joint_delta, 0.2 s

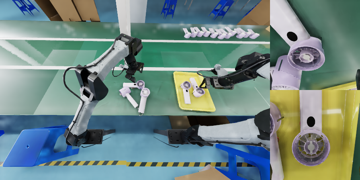R joints -33 97 78 -61 -4 -30, 294 -488 116, 18 -4 -98, -5 -100 3, 98. L joints -34 146 149 -89 19 -93, 382 -12 101, -13 -31 -94, 86 -51 5, 97. Camera 52 12 550, 44 -1 -90, 0 -100 2

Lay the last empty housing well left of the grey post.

R500487529421517498501 L492506502489506485501
